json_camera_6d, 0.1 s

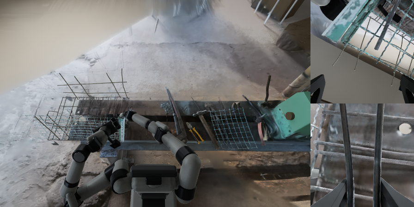R -309 179 1278, -57 61 55, -16 -74 65, 36. L -254 111 910, -2 -31 95, -86 48 14, 89. Camera 1231, 1 -54 -84
{"right": {"position": [-0.309, 0.179, 1.278], "rotation": [-0.809, -0.280, -0.517, -0.162, -0.739, 0.654], "gripper": 0.036}, "left": {"position": [-0.254, 0.111, 0.910], "rotation": [0.504, 0.818, 0.278, -0.863, 0.483, 0.144], "gripper": 0.089}}

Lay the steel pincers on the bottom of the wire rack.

{"right": {"position": [-0.319, 0.182, 1.279], "rotation": [-0.802, -0.275, -0.530, -0.169, -0.747, 0.643], "gripper": 0.000}, "left": {"position": [-0.254, 0.111, 0.910], "rotation": [0.504, 0.818, 0.278, -0.863, 0.483, 0.144], "gripper": 0.089}}
